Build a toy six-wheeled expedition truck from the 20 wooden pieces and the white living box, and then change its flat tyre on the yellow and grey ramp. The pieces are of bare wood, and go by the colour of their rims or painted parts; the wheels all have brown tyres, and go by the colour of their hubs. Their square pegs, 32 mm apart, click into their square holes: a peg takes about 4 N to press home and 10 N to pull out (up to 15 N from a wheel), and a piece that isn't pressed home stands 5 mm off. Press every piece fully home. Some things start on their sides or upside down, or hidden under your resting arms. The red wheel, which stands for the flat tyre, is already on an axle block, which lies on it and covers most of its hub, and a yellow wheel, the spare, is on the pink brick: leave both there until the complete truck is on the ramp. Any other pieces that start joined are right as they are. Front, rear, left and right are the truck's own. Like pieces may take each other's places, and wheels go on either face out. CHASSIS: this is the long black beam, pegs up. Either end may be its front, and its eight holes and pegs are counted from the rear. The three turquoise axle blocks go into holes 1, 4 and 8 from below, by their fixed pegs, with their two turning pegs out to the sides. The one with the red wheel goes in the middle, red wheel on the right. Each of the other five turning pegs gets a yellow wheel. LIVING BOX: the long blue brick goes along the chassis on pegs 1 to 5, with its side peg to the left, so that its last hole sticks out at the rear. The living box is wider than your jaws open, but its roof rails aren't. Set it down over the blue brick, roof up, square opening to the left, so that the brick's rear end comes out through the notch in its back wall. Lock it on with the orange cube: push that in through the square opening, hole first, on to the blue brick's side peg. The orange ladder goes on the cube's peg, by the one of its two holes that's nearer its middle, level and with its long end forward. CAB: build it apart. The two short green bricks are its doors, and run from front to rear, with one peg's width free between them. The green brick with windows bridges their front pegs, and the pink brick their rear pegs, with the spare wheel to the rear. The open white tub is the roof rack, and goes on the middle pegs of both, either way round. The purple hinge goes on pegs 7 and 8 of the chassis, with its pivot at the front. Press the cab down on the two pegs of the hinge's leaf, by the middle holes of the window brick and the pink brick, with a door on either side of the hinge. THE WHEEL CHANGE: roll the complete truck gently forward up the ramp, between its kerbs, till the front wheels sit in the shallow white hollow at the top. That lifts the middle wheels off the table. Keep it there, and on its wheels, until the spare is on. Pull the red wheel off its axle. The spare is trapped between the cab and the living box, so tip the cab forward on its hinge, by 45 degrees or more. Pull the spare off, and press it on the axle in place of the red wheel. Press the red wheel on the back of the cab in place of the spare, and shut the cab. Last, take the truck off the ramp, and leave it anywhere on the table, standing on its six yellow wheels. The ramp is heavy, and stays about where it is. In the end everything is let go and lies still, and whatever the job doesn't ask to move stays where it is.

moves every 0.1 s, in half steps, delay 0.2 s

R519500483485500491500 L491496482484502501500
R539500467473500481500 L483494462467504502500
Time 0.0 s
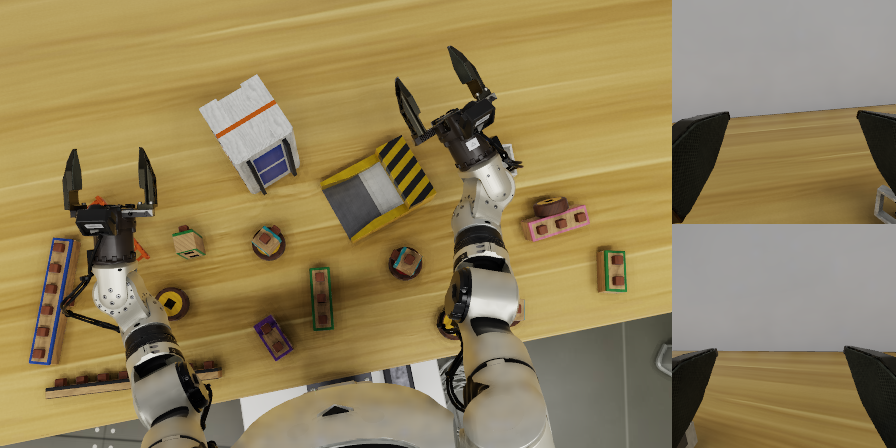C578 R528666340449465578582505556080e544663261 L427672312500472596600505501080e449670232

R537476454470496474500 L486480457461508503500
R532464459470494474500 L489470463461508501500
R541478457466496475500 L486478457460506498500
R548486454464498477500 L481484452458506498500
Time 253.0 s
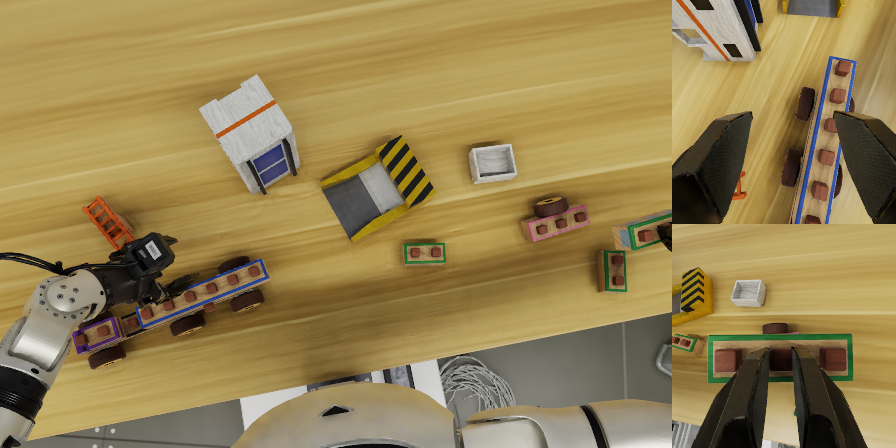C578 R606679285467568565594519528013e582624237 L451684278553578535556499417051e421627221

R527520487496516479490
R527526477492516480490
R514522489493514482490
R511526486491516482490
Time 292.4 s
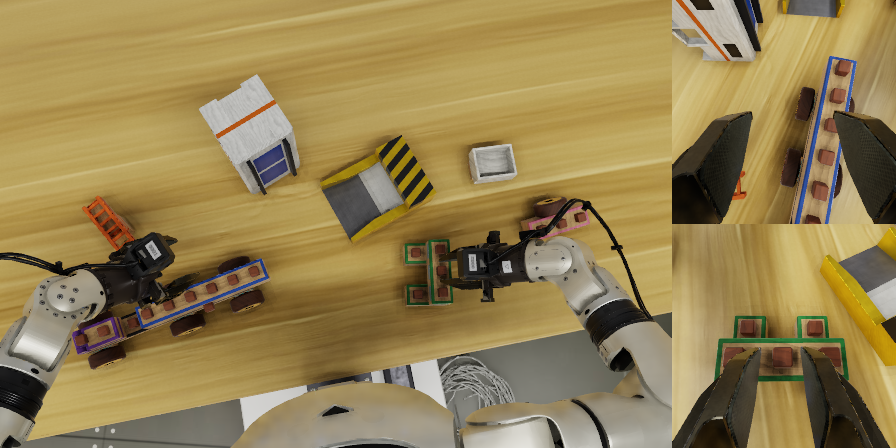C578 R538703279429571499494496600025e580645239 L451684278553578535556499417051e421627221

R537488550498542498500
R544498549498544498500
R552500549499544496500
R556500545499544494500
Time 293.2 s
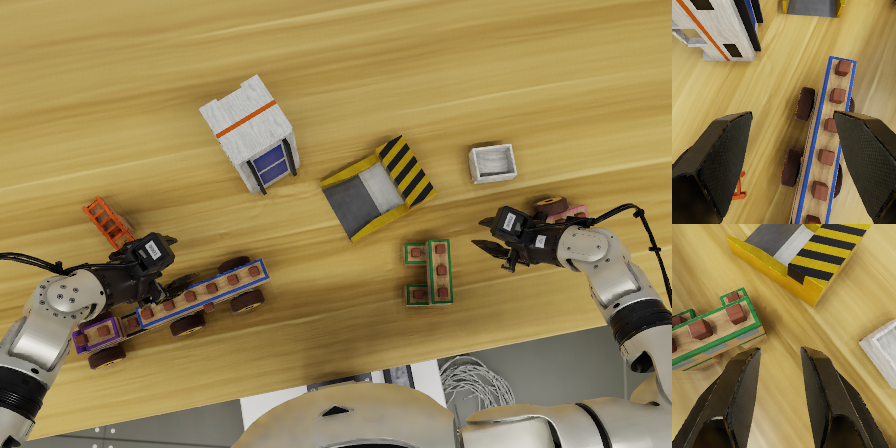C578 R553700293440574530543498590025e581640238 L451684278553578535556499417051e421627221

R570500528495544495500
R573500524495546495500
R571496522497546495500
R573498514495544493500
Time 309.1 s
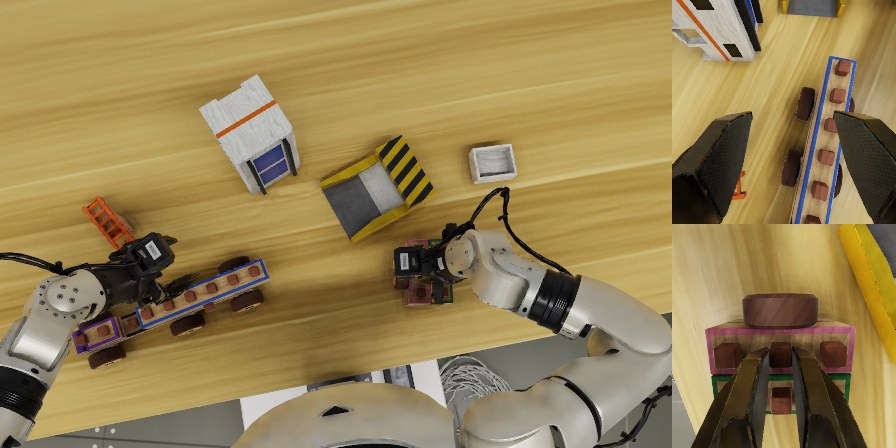C578 R530707279470595497494501600013e574646253 L451684278553578535556499417051e421627221

hold
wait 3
R500500500500502500514
R500500500500502500513
R500500500500502500510
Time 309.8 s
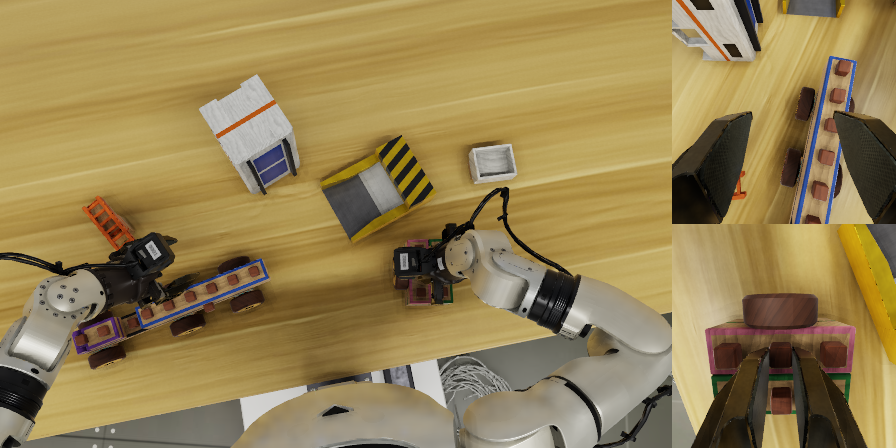C578 R530707279470595498494501600014e574646253 L451684278553578535556499417051e421627221

hold
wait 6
R502478502
R501456504
R504440513502510502500
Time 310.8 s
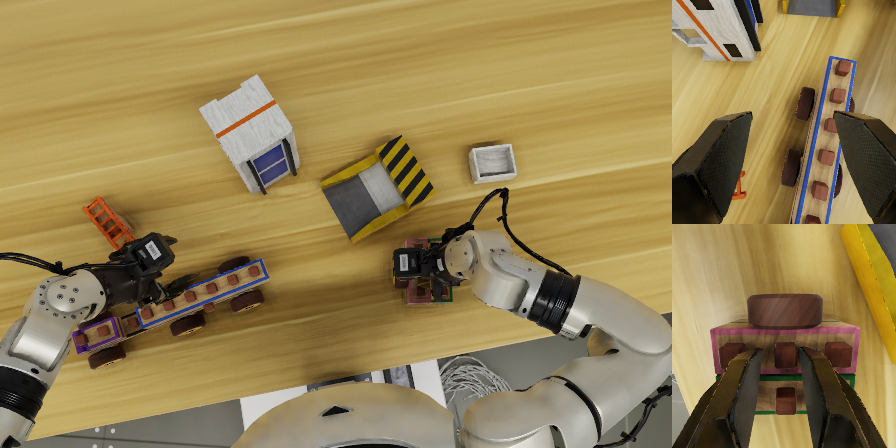C578 R531707279471596498495500600024e574645253 L451684278553578535556499417051e421627221

R508438522501520504500
R520456534503532507500
R524472543504538509500
R529484550506544509500
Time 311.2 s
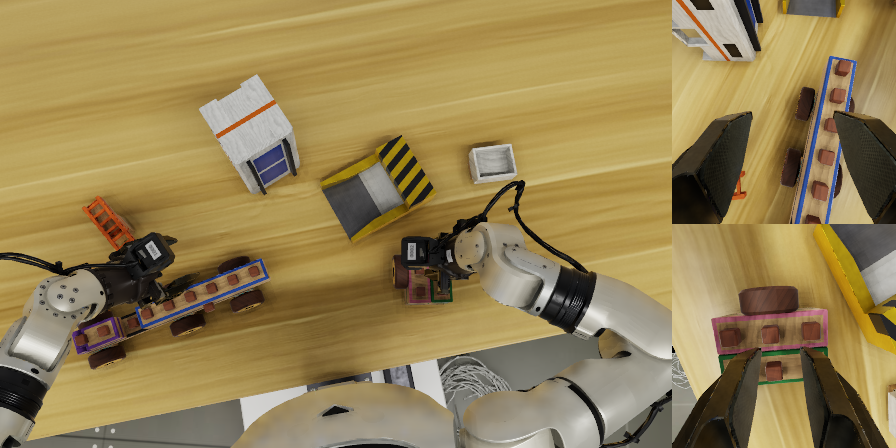C578 R532699282470595502503499600024e575642253 L451684278553578535556499417051e421627221

R532486555507544507500
R533488553507544507500
R533492553506544509500
R531494553506546509500
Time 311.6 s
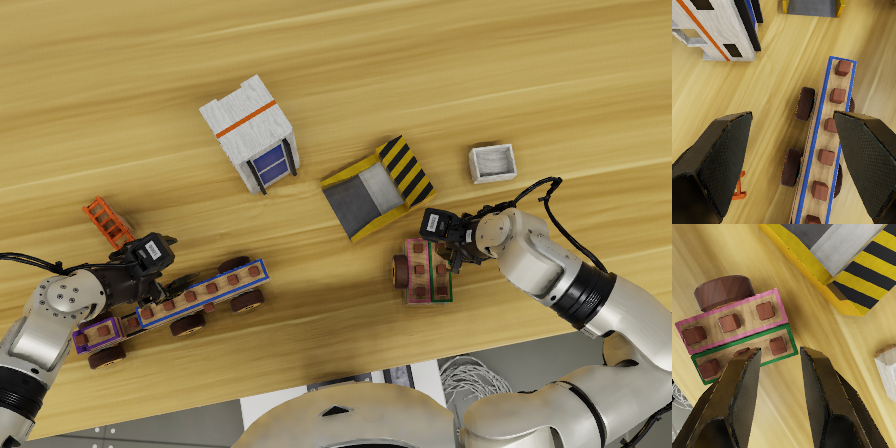C578 R538697289468594513528496596024e576642251 L451684278553578535556499417051e421627221

R532494555506546509500
R533496553506546509500
R535498552506544509500
R535500552506544509500
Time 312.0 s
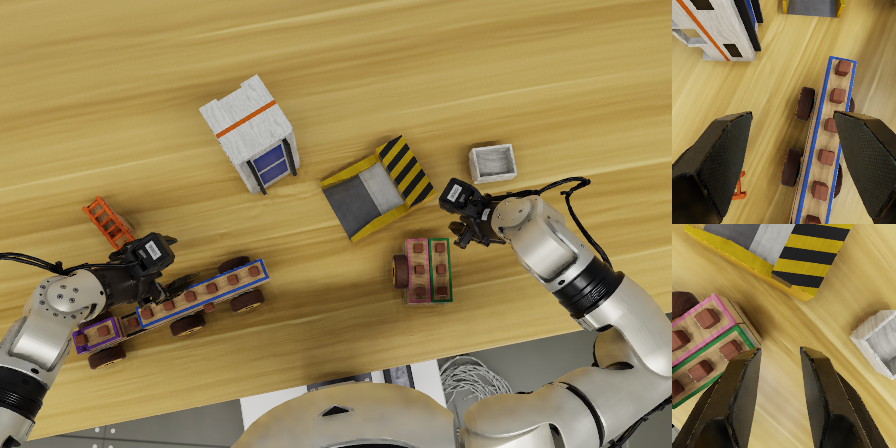C578 R544698298470592524553495585024e576645250 L451684278553578535556499417051e421627221

R535502552506546509500
R535504552506546509500
R535504553506544509500
R536504554506544509500
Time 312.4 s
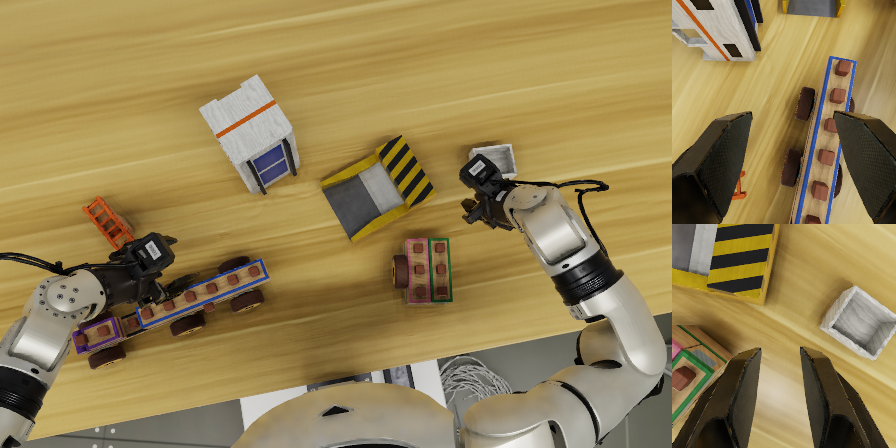C578 R550700305474590535574495567024e573649251 L451684278553578535556499417051e421627221

R536506554508544510500
R533506551509542508500
R528504546509536508500
R523502539507530505500
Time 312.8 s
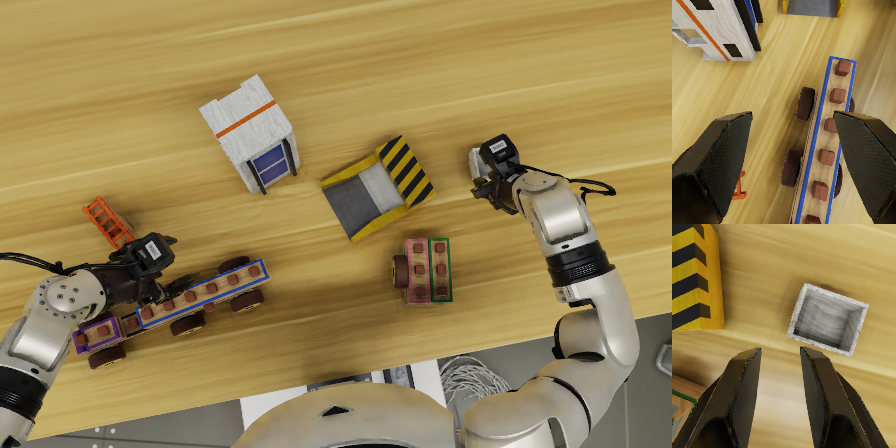C578 R557704314482588544591497542024e569653254 L451684278553578535556499417051e421627221

R515496527506516503500
R510496524505512505500
R508494524505512505500
R505496525505512505500
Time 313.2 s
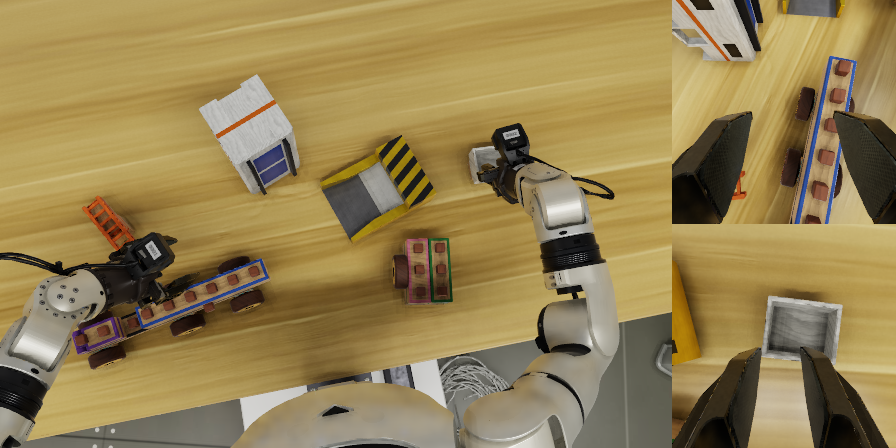C578 R560706317487587548596498530024e566655256 L451684278553578535556499417051e421627221

R506494523506512503500
R506494523506510503500
R504494523507510503500
R504494523507510503500
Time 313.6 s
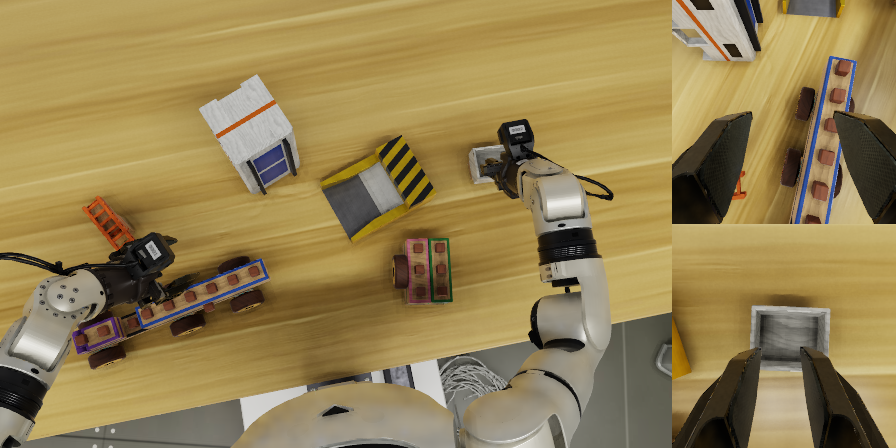C578 R562708320490587549598499521024e564655258 L451684278553578535556499417051e421627221

R499490518506506503500
R497488516
R493486513
R492486511
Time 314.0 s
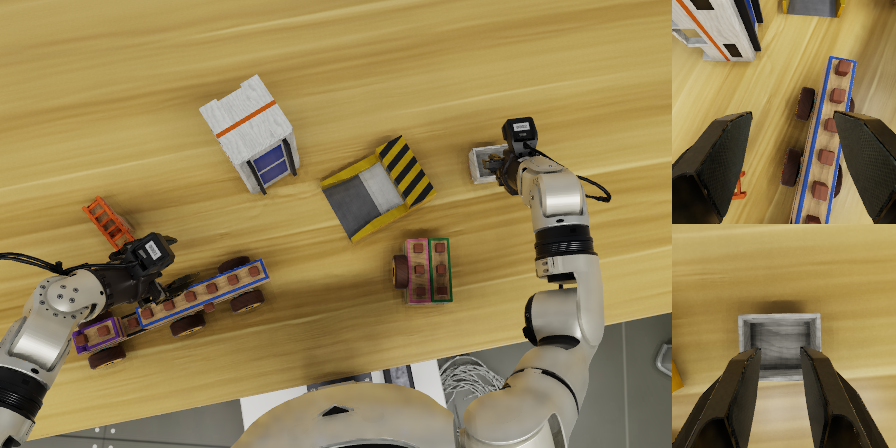C578 R564709321493586551599499516024e563655259 L451684278553578535556499417051e421627221

R492486511504496503500
R490486510506496503500
R495490507
R497492506
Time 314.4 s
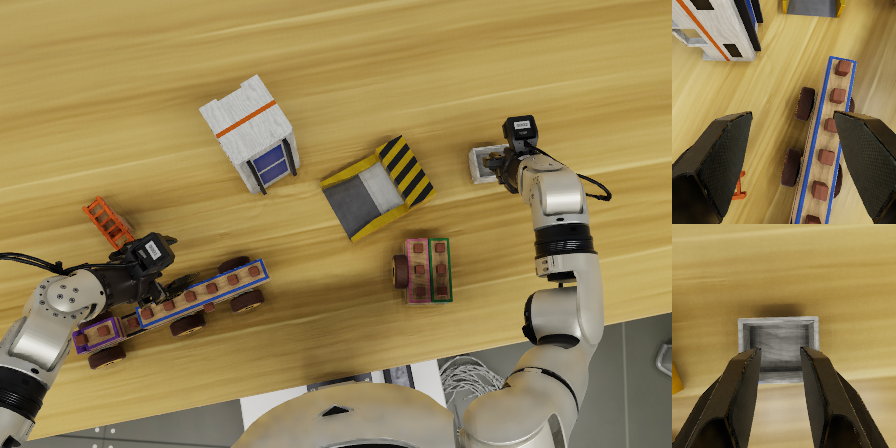C578 R563708322492585551599499516024e563655259 L451684278553578535556499417051e421627221

R500496502
hold
hold
hold
R500500500500500500540
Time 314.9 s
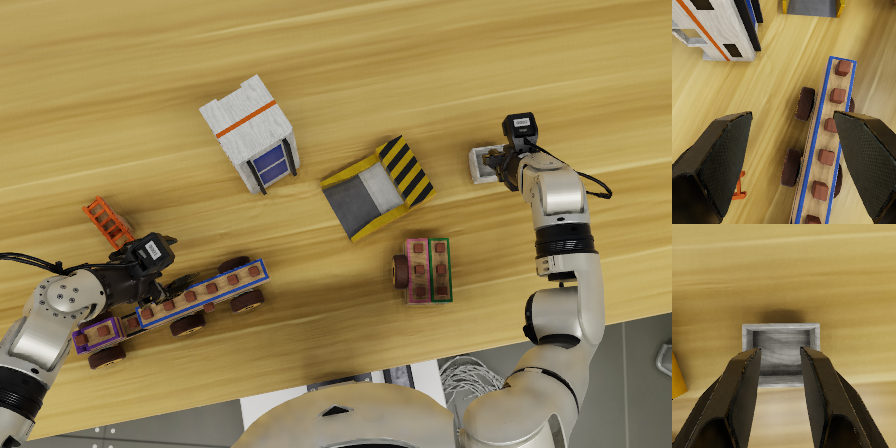C578 R563707323492585552599499517024e563655259 L451684278553578535556499417051e421627221

R500500500500500500540
R500502500498500500540
R500502500500500500521
R500502498498500500509
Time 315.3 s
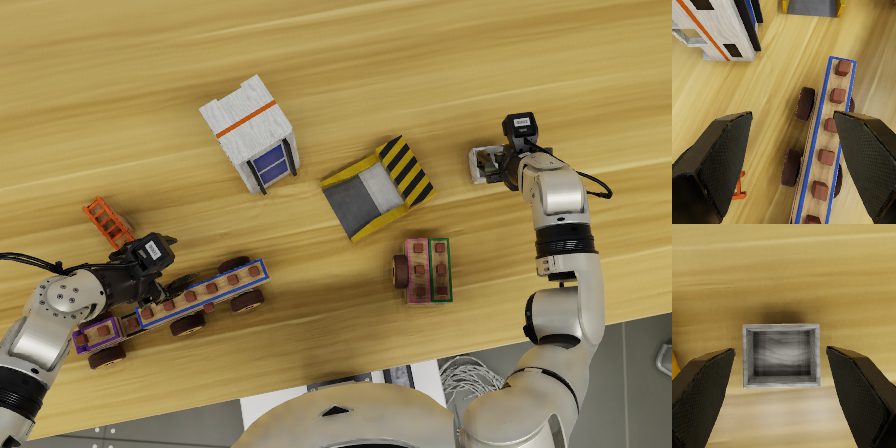C578 R563707323492585553599499517070e563655259 L451684278553578535556499417051e421627221

hold
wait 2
R500520502
R500538502
R501538504
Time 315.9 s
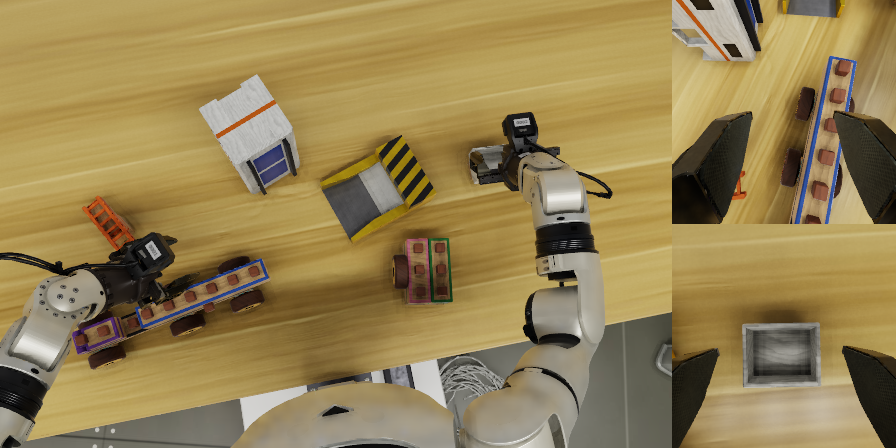C578 R563708322491585552599500517079e562655260 L451684278553578535556499417051e421627221

R502534502
R502530502
R500530500
R500520500
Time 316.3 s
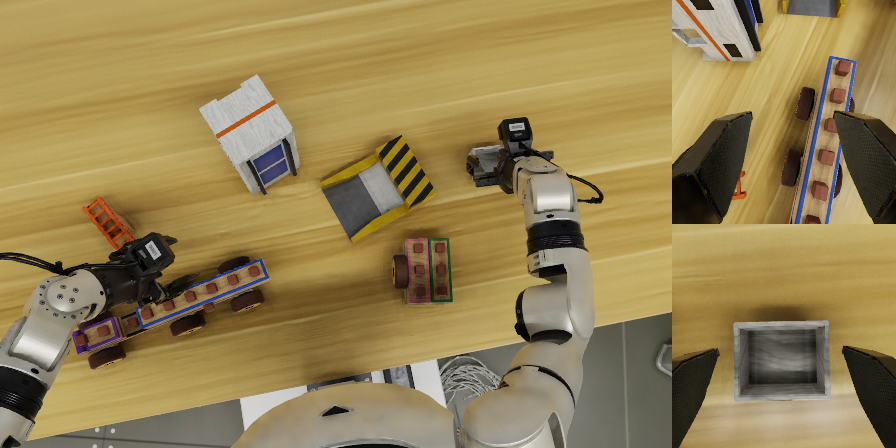C578 R563714323491585552599500516079e560656261 L451684278553578535556499417051e421627221

R500516500
R498516500
R496518499
R498518500
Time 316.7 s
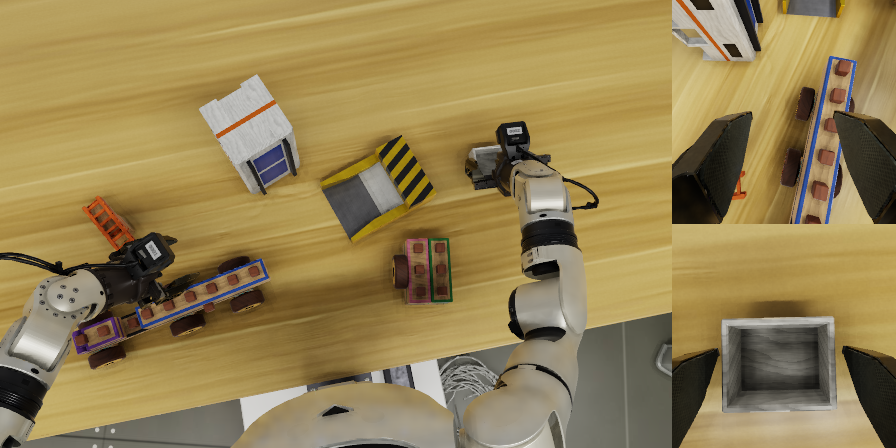C578 R563717323492585552599500516079e558656261 L451684278553578535556499417051e421627221

R498520500
R498516498
R498508498
hold
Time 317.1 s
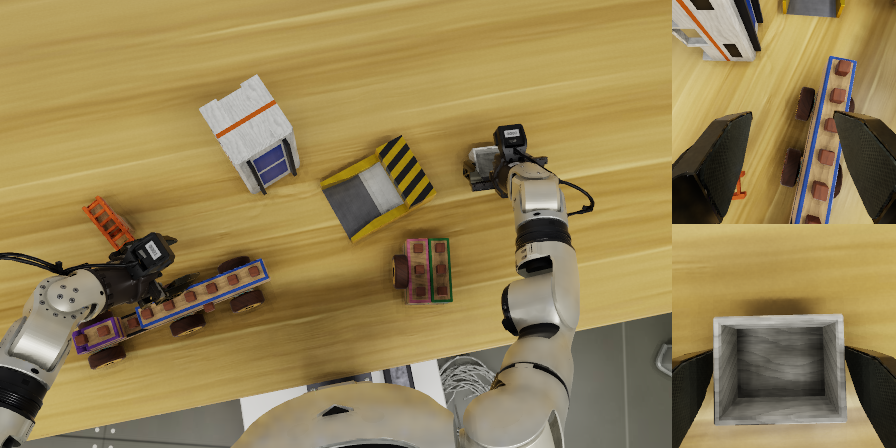C578 R563719323491585552599500516079e557656263 L451684278553578535556499417051e421627221

hold
R498504500
R498504498
hold
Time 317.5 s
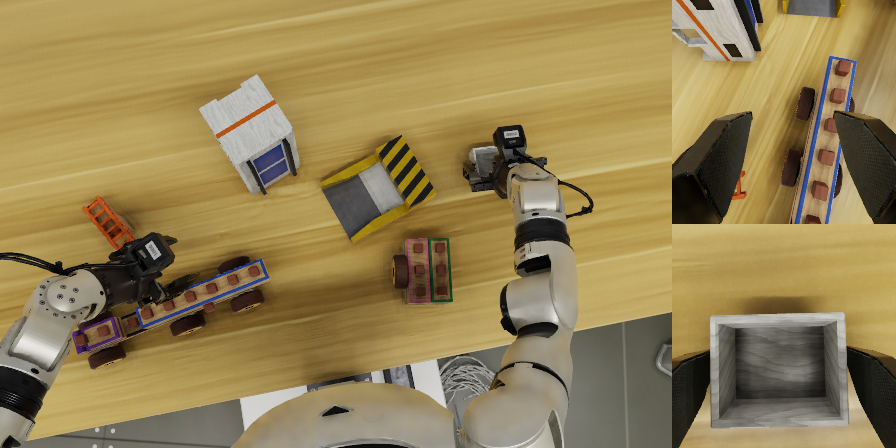C578 R563720323491585552599500516079e556656263 L451684278553578535556499417051e421627221

hold
hold
hold
hold
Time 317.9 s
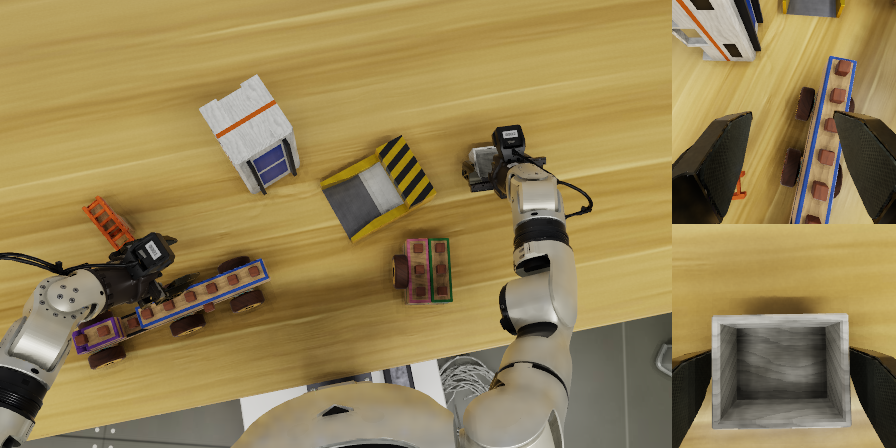C578 R563720323491585552599500517079e556656263 L451684278553578535556499417051e421627221

R500502498498500500460
R500502500498500500460
R500502500498500500460
R500500500500500500460
R500500500500500500460
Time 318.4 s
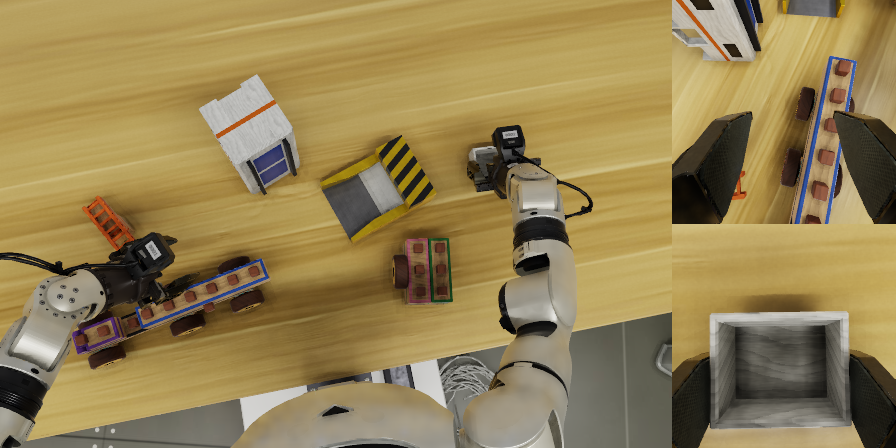C578 R563720323492585552599499517063e556656263 L451684278553578535556499417051e421627221

R498500500500500500460
hold
hold
hold
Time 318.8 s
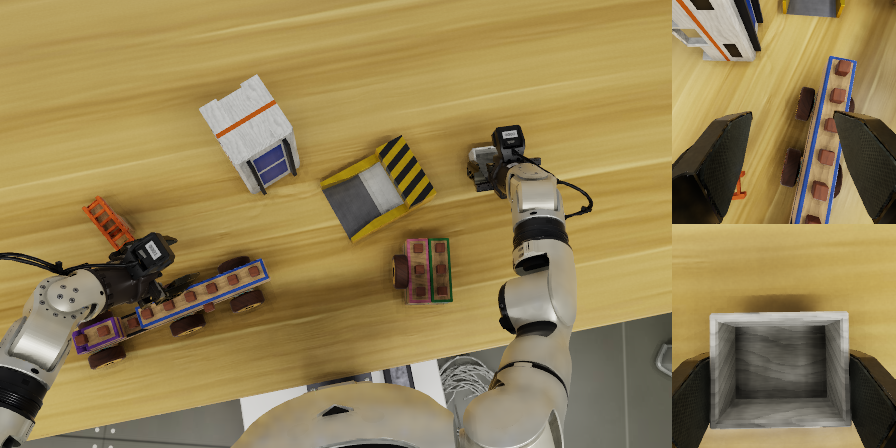C578 R563720323492585552599499517063e557656263 L451684278553578535556499417051e421627221

hold
R501472496
R503442493
R515432476
R523436466506500503490
R528446459507502503490
R533430455515506505490
